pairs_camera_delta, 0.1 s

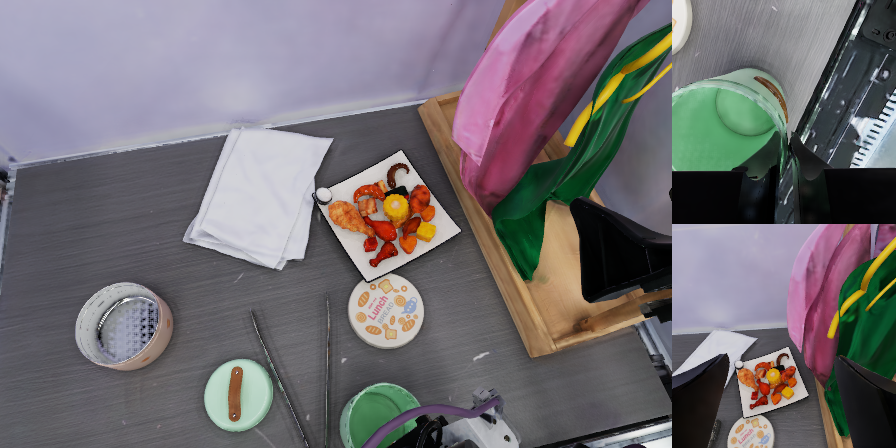R 239 -16 339, -20 -90 40, 97 -14 17, 88. L 99 295 542, 45 10 89, 55 75 -36, 6. Camera 769, 0 -43 -90

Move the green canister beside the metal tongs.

R: position x=+0 y=+0 z=+0 | L: position x=+7 y=-4 z=+0 rotation rx=+1.2 ry=+1.1 rz=+0.6 grip=+19
